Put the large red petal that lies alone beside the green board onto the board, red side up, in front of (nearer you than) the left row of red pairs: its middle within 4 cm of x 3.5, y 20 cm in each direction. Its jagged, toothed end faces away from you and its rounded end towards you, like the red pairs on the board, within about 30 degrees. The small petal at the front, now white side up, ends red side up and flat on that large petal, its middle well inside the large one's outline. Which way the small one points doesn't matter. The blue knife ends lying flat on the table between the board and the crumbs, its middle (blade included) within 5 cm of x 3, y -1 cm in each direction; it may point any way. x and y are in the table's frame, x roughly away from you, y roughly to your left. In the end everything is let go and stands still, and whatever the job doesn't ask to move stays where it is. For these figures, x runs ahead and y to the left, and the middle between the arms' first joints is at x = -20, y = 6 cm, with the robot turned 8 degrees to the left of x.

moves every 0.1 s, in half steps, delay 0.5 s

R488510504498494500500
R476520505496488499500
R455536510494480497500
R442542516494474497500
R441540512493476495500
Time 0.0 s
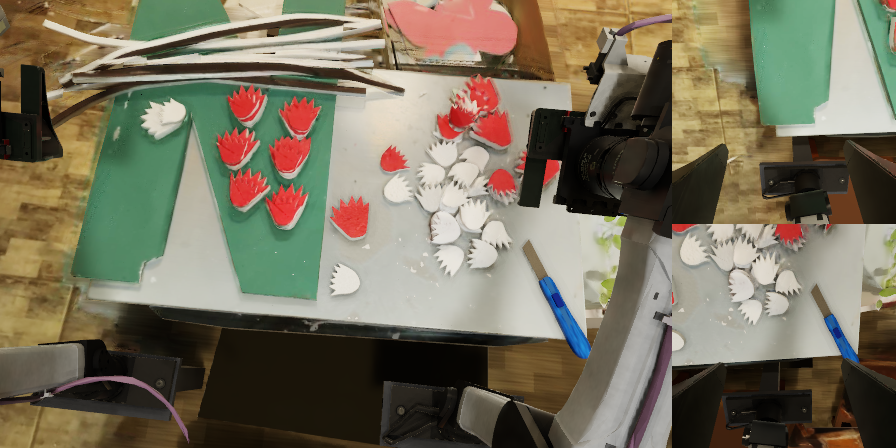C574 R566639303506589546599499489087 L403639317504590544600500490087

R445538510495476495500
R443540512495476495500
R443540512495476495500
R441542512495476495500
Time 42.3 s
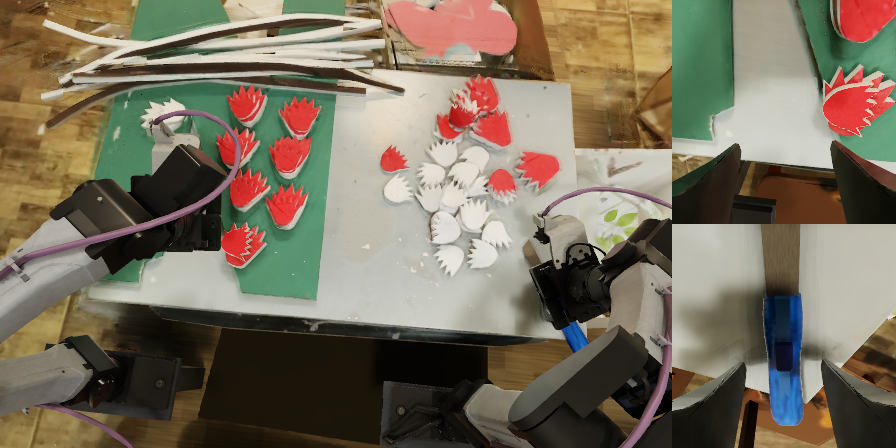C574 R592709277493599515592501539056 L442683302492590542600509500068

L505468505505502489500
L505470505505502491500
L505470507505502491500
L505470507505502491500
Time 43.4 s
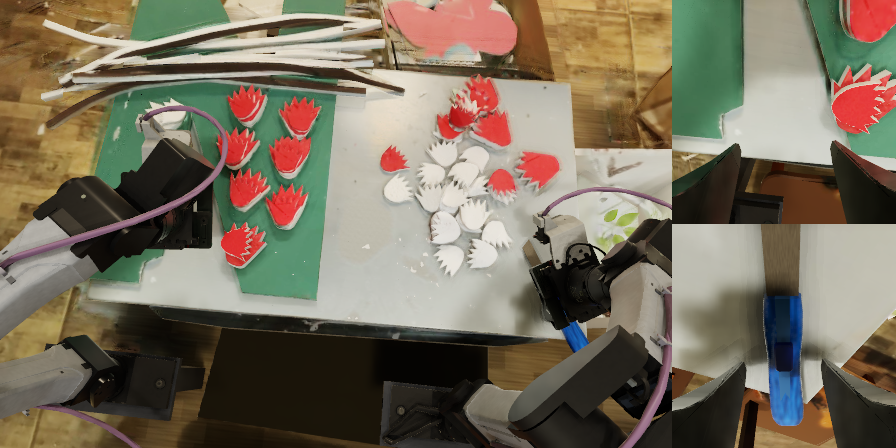C574 R592709277493599515592501539056 L441681303493590543600508500068

hold
hold
R500500500500500500494
R500500500500500500494
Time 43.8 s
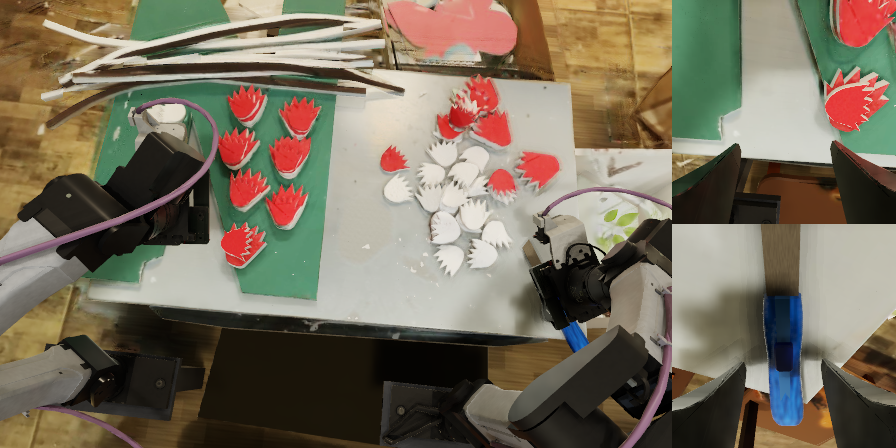C574 R592709277493599515592501539056 L441678304497590544600504499068

R500500500500500500488
R500500500500500500488
R500500500500500500488
R500500500500500500488
R500500500500500500488
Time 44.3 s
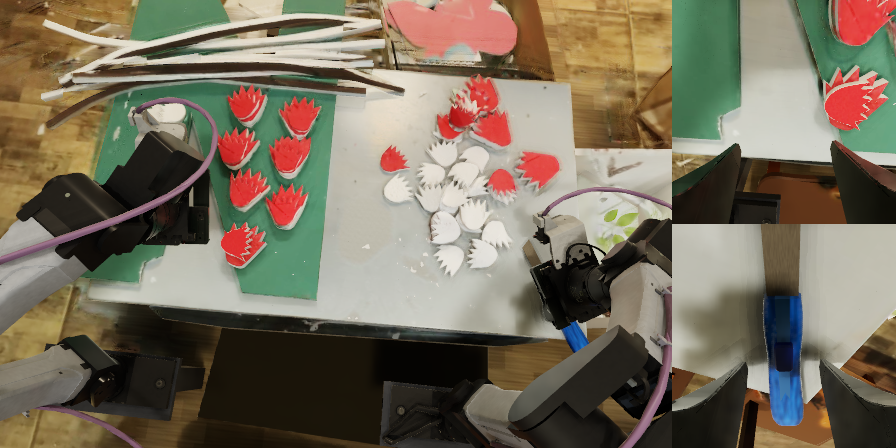C574 R592709277493599515592501539051 L441677304497590544600504499068

R500500500500500500488
R500500500500500500488
R500500500500500500488
R500500500500500500494
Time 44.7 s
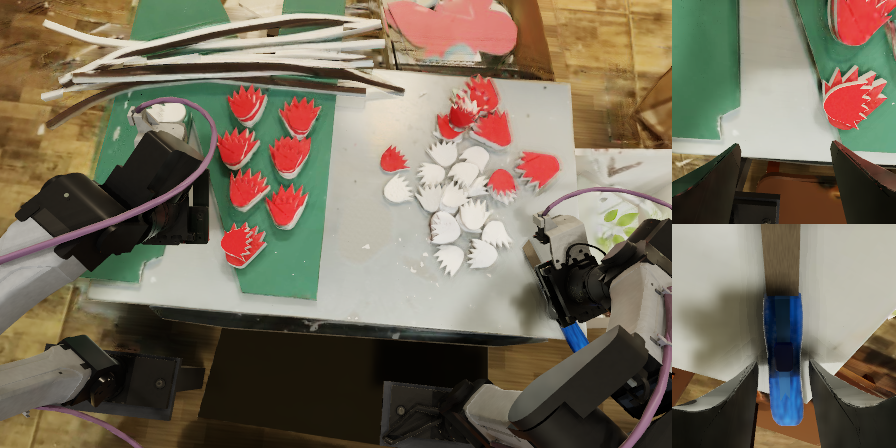C574 R592709277493599515592501539033 L441677304497590544600504499068

R500500500500500500494
R500500500500500500494
R500500500500500500504
hold
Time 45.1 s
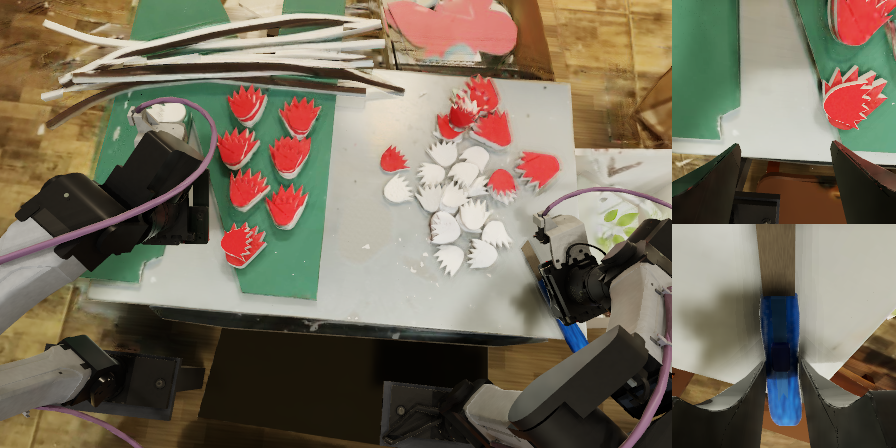C574 R592709277493599515592501539025 L441677304497590544600504499068

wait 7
R500488500
R500478500
R496438503
R497400506502502498500
R487396526509508491500
R467414541514512486500
R454442531509514491500
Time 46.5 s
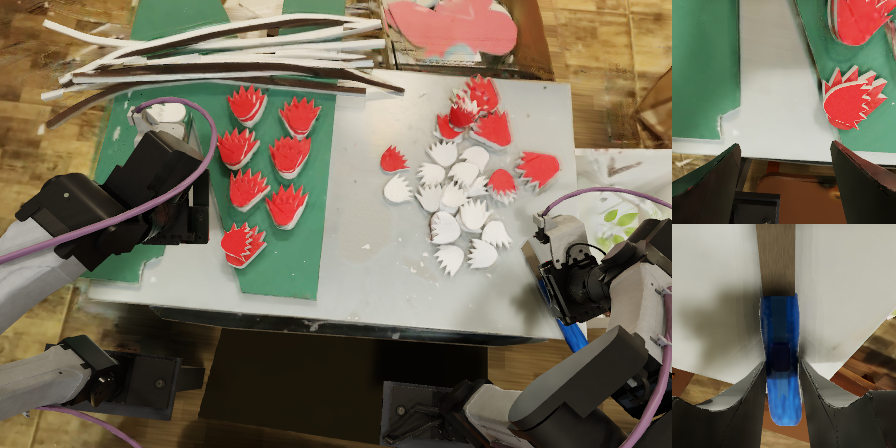C574 R592709276492599514592502539025 L441677304497590544600504499068

R442460522505518493500
R434474519503522495500
R421482515501522496500
R446490501497520496500
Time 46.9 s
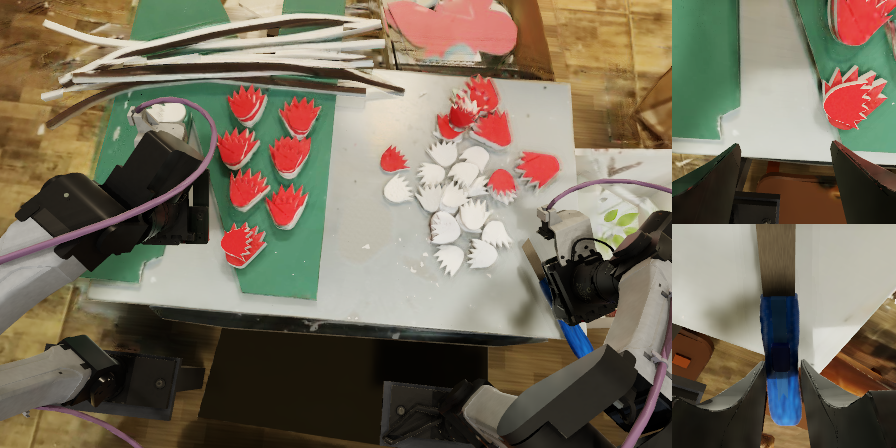C574 R587698277491599513592504539025 L441677304497590544600504499068

R448490503497522494500
R442492506499524494500
R427490512501524494500
R453490509503522494500
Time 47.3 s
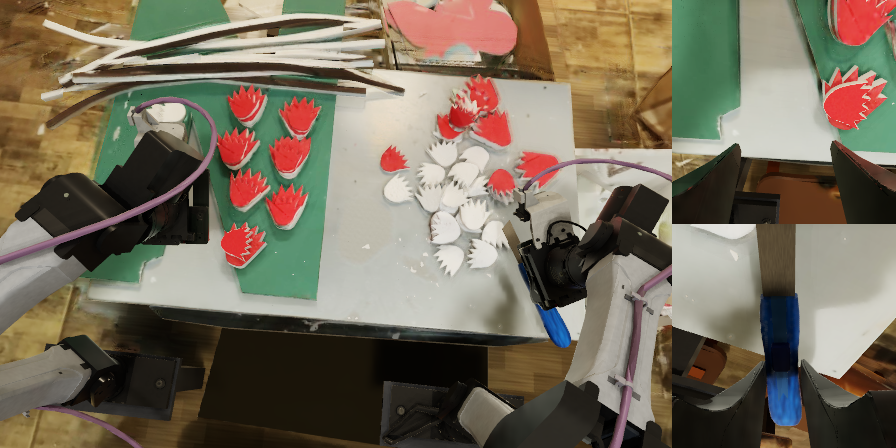C574 R575694281491598516594503535025 L441677304497590544600504499068

R453490509503524494500
R443490512503524492500
R428490516503524494500
R455490512503524494500
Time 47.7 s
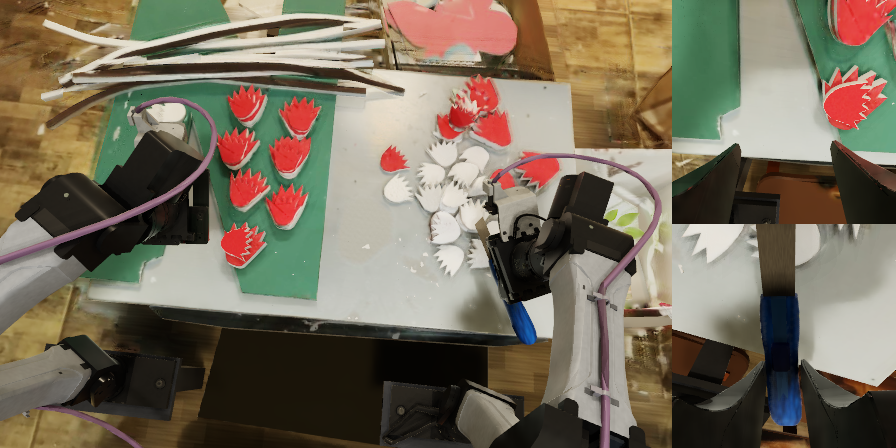C574 R563695283491599514595504530025 L441677304497590544600504499068

R455492512503526494500
R446492518505524491500
R428492522505524493500
R454492518503522494500
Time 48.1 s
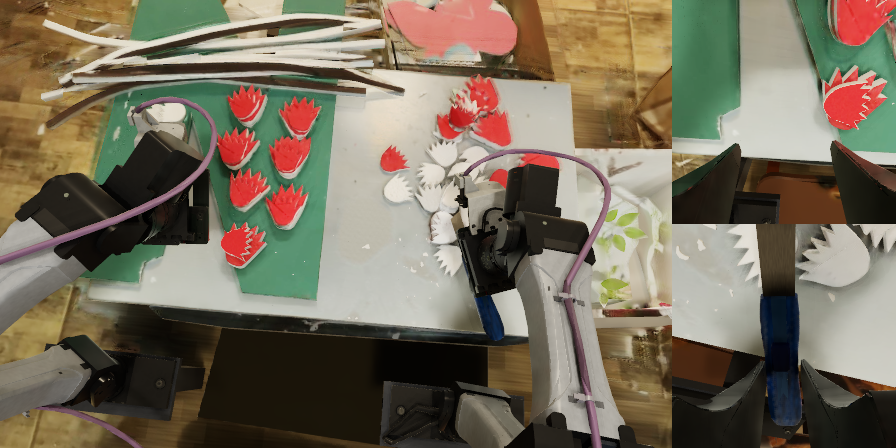C574 R551695285492599514597504525025 L441677304497590544600504499068

R455488526505524493500
R444484536509524493500
R427482540509524495500
R450482535509522495500
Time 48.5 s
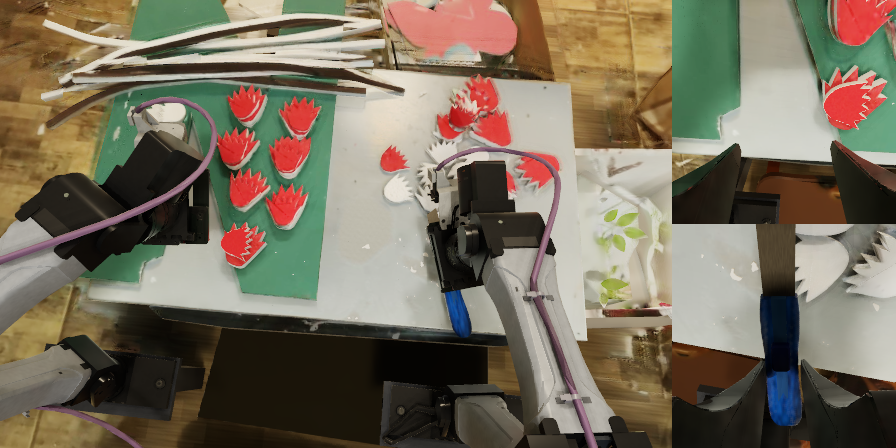C574 R540695285494599513598504519025 L441677304497590544600504499068

R448484535511524494500
R439484539511522494500
R423486541512522496500
R446486536512520496500
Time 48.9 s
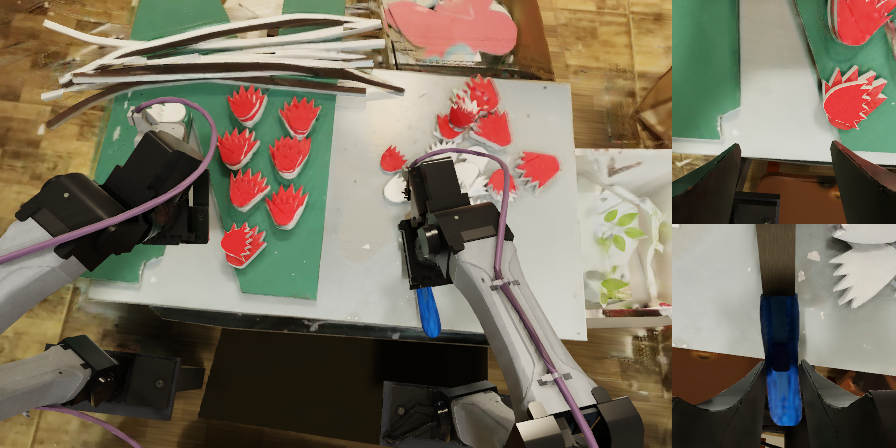C574 R530696286496599511599503512025 L441677304497590544600504499068

R448498535512522496500
R447506538512522496500
R440512536512518496500
R452506533510518497500
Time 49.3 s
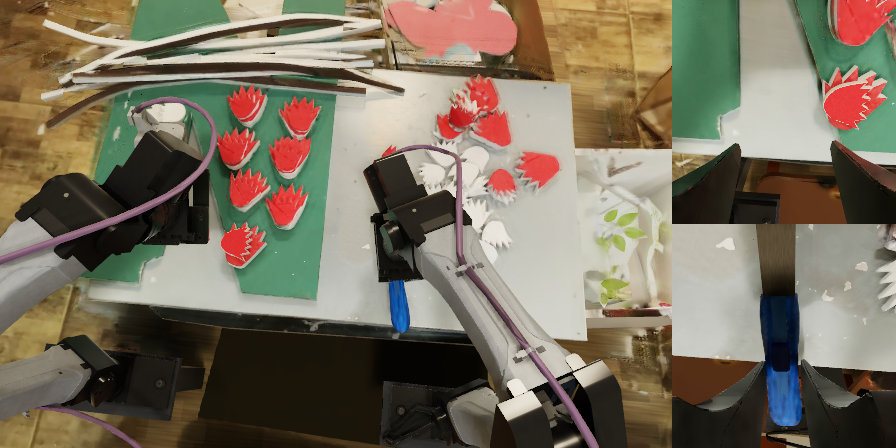C574 R519696288498599511600501506025 L441677304497590544600504499068

R466506531512514496500
R478510531512512496500
R485512526512510496500
R491512523509508495500
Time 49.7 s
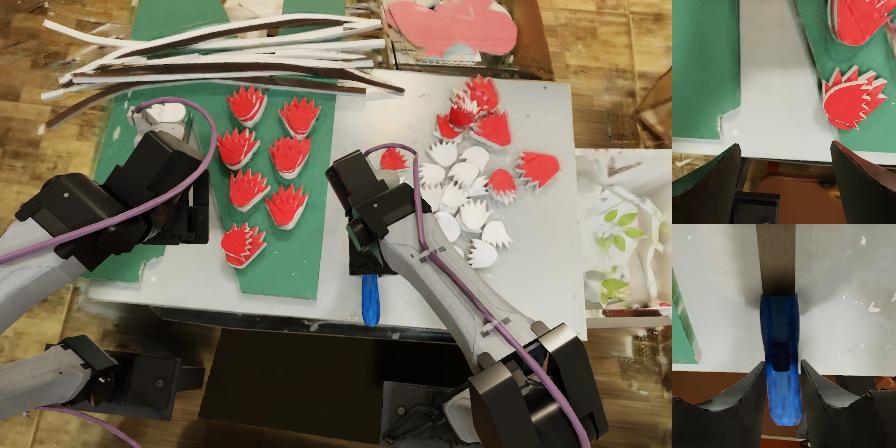C574 R510700290499599511600501499025 L441677304497590544600504499068

R494510517507506495500
R498512512507504493500
R500512512507502493500
R503514508505502493500
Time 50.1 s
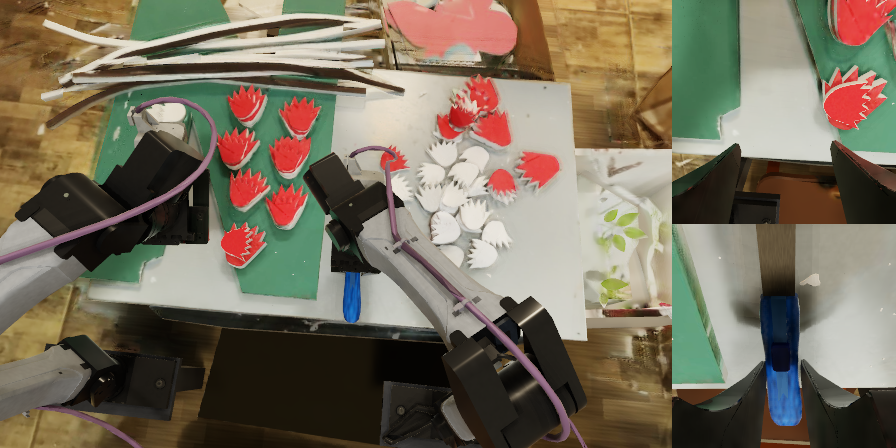C574 R506703292499599512600501494025 L441677304497590544600504499068

R507518507505502493500
R509512505505502493500
R509506505503502494500
R507502507505502493500
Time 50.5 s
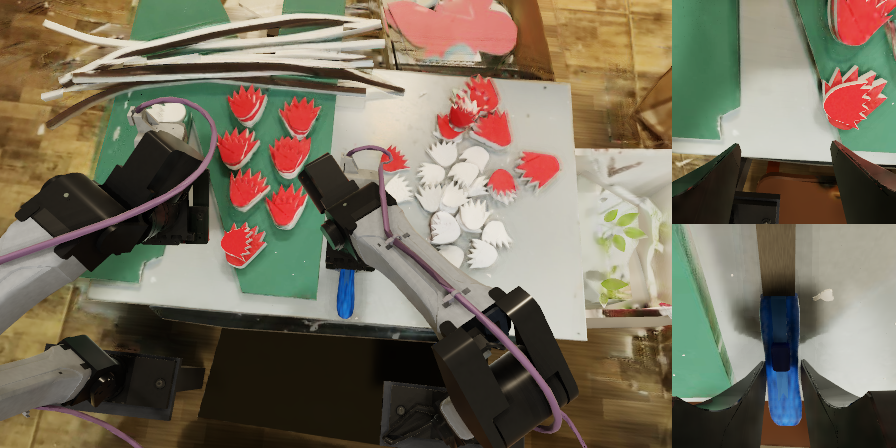C574 R504705294499599514600502492025 L441677304497590544600504499068

R507500507505502493500
R507500507505502493500
R507500507505502493500
R507500507505502493500
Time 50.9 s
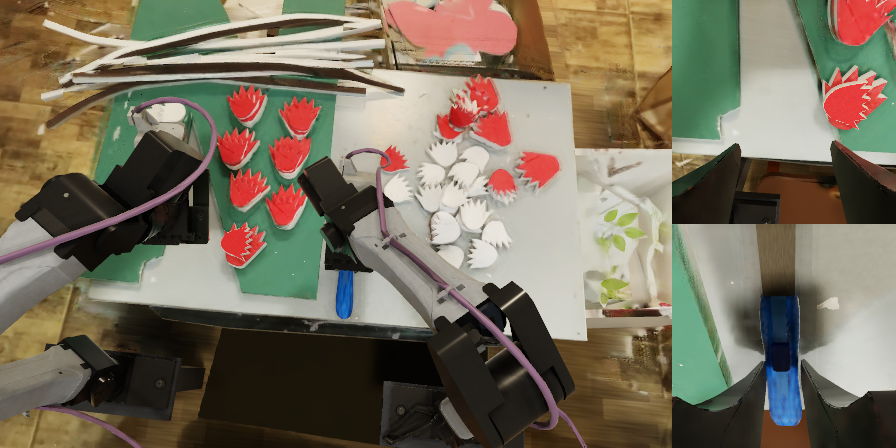C574 R504707294499599514600502492025 L441677304497590544600504499068

R507500507505502493500
R505500507503502494500
R503500506
R501500504
R499496504
R499496504
R499494504
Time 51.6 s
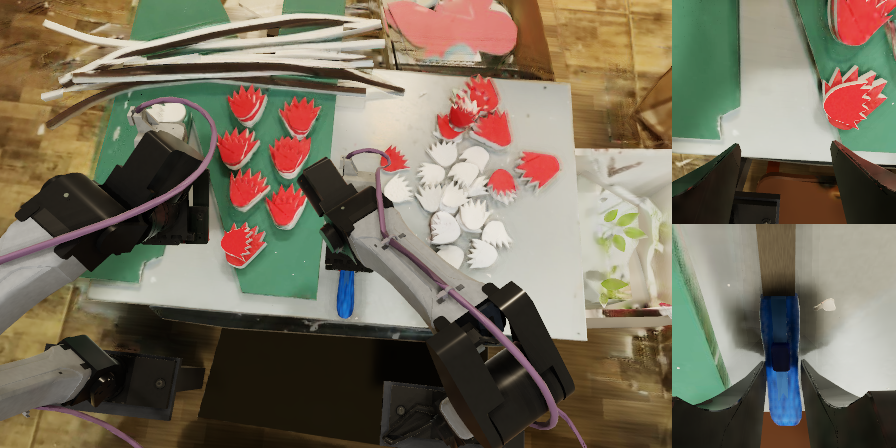C574 R505708294501599515600500492025 L441677304497590544600504499068

R499496504
R499494504
R499496504
R499494504
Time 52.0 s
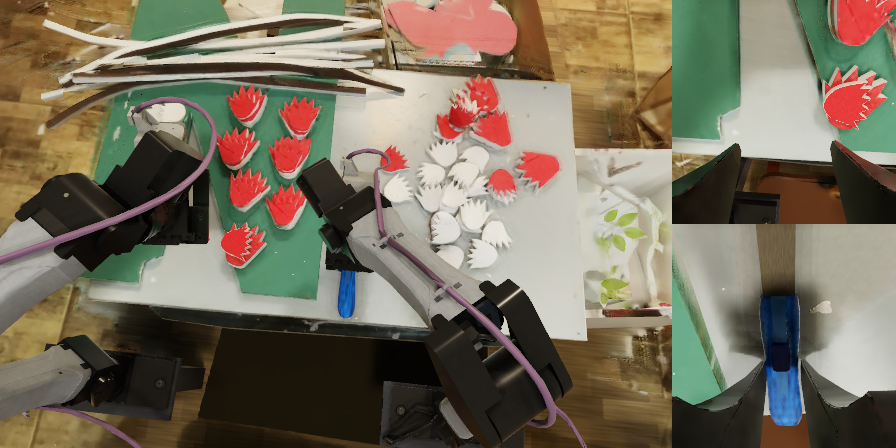C574 R505708294502599515600499491025 L441677304497590544600504499068

R499494504
R499498504
R499500504
R499502504
R499502504
R499502504502500500526
R500500502502500500526
R500500502502500500517
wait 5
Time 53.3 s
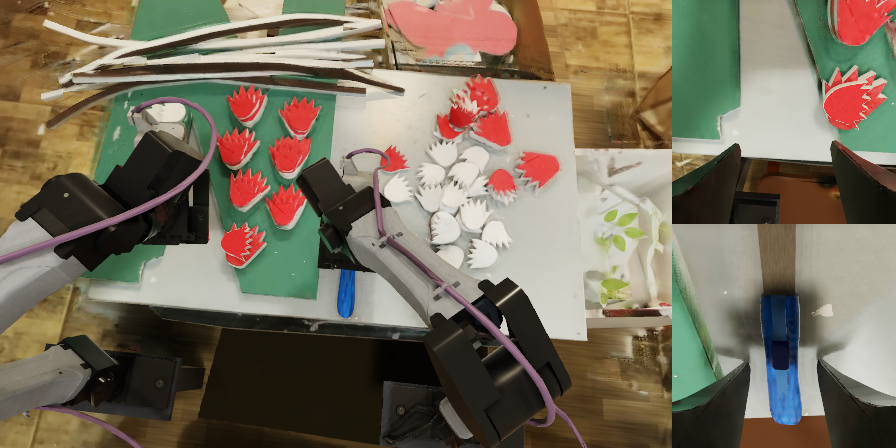C574 R505708295502599515600499491051 L441677304497590544600504499068

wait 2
R500494500
R500490500
R500464500
R500438500
R507410507
R513392518511500509500
R532392514513500508500
R552402509511498509500
